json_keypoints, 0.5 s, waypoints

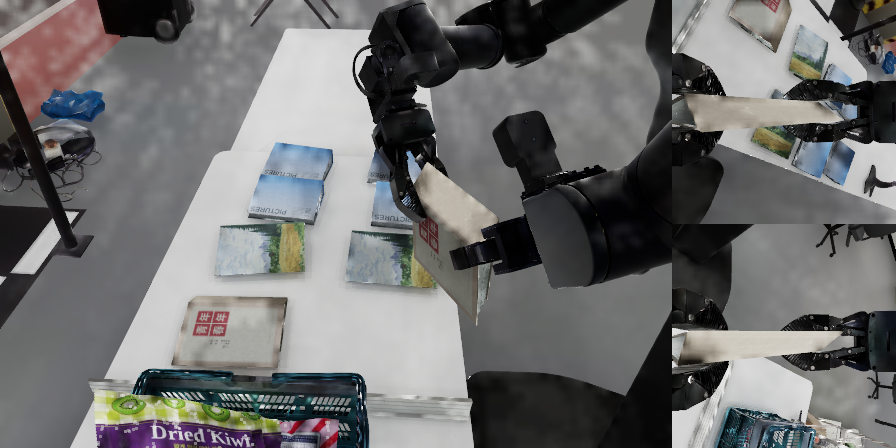R 323 -26 273, -30 74 -61, 93 37 0, 24. L 278 79 280, 25 -62 -74, -93 -38 1, 24. Camera 443 616 764, 2 -78 -63, -100 -3 0
{"right": {"points": [358.7, -114.4, 346.3, 302.4, -34.2, 273.6, 343.4, -17.7, 273.4]}, "left": {"points": [248.7, 152.9, 369.4, 258.0, 70.2, 280.2, 299.0, 86.9, 279.9]}}

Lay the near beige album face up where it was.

{"right": {"points": [358.6, -113.5, 347.2, 285.7, -39.4, 274.7, 361.9, -9.4, 275.0]}, "left": {"points": [247.5, 152.5, 368.6, 262.3, 72.2, 279.3, 291.0, 83.8, 279.0]}}
